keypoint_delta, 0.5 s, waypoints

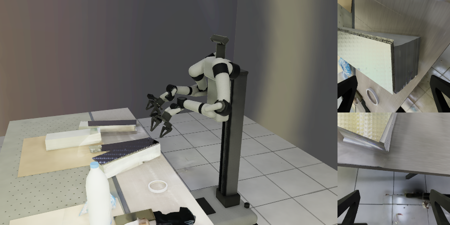R -142 779 2147, -73 67 -13, -37 -22 90, 89. L -72 753 1712, -51 74 -43, 56 67 49, 89. Base. Camera 868, 0 34 94, 100 0 0

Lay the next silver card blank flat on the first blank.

R500500500499499504502501496 L484509474509505503505502493 B500500500
